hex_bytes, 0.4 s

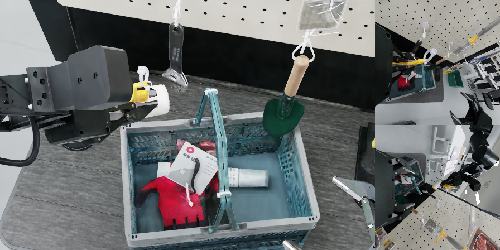R 137 546 217, -64 21 74, 60 -47 65, 80. L -55 524 349, 66 62 43, 16 44 -88, 9. Camera 911, 0 86 52, 100 0 0

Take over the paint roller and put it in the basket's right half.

95E84C80E9417BF68C6949B89A295A7247F5B6AFFF
